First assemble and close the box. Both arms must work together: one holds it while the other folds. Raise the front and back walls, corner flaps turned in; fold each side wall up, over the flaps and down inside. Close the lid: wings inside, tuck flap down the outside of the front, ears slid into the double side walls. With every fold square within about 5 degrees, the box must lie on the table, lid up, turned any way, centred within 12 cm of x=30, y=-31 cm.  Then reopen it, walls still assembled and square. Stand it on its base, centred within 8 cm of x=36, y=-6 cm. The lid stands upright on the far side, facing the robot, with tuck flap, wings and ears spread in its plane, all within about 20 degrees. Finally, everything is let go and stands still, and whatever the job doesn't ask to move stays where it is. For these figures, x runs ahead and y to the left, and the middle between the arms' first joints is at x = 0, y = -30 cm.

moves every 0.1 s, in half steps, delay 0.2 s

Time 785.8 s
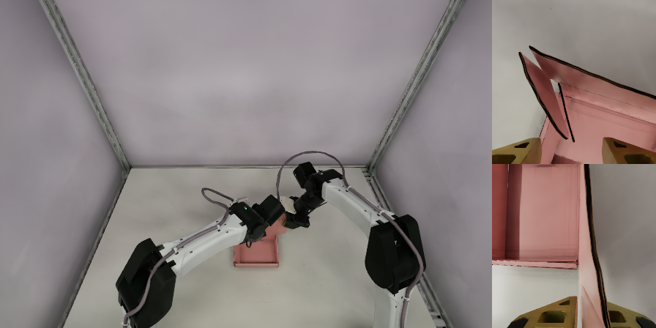C547 R530689361454589497498503600001 L495686354486585550595497531034

L494544509493504504500
L494540506493502504500
L495538503493502504500
L495536503493502504500
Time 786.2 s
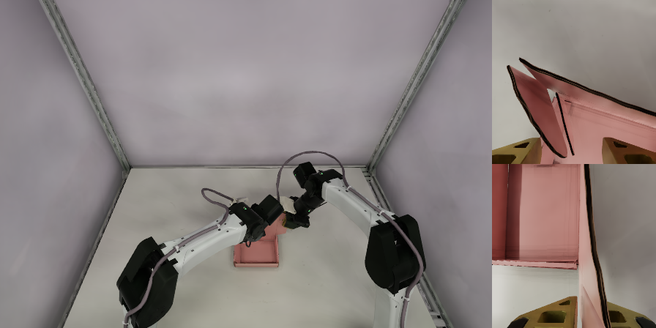C547 R530689361454589497498503600001 L495687356486585551595497530034

L495534503493502504500
L494534502493502504500
L494534502493502504500
L494532502493502504500
L494532502493502504500
L494532502493502504500
L494532502493502504500
L494532502493502504500
L494530502495502503500
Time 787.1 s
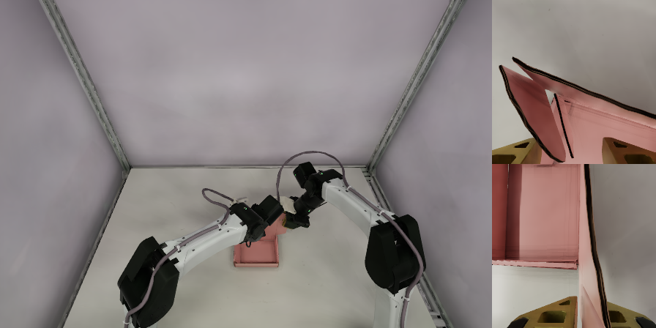C547 R530689361454589497498503600001 L495688356486585550595498530034

L496520500
L501508502
L506502501
L504502500
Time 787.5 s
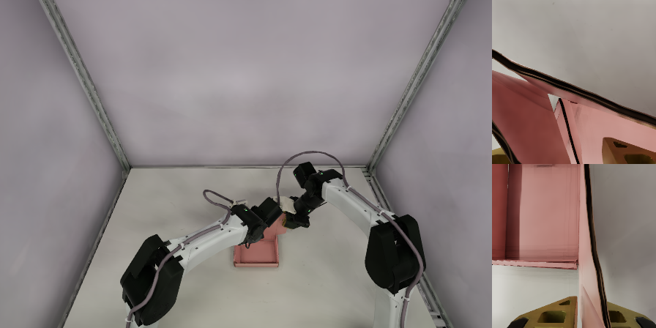C547 R530689361454589497498503600001 L493692356484586549595501530034

hold
hold
L500502500499500498495
L499502498499500498495
L494502499497502499494
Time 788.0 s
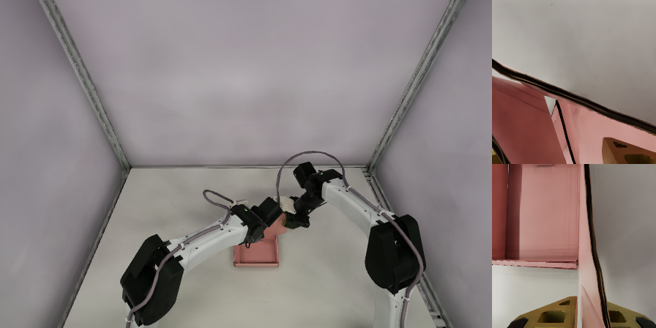C547 R530689361454589497498503600001 L494692356484586549595500530033

L493500500497502499494
L494498499498502497494
L499496498498502497494
L501494497500502496494
